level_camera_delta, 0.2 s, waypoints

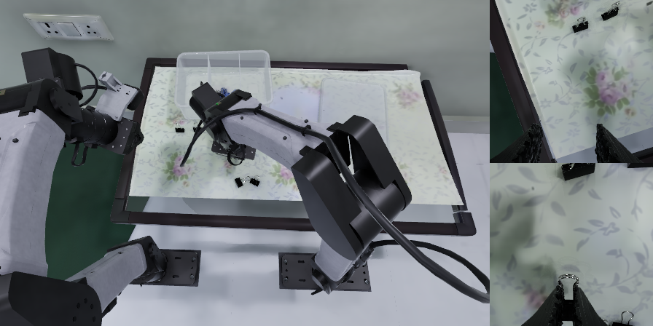R -14 608 285, 9 97 22, 97 -4 -23, 9. L -249 494 267, 14 92 36, 93 0 -37, 39. Camera 662, 0 93 38, 100 0 0

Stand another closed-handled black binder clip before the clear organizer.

R489493531535499498496 L498504492496500501501
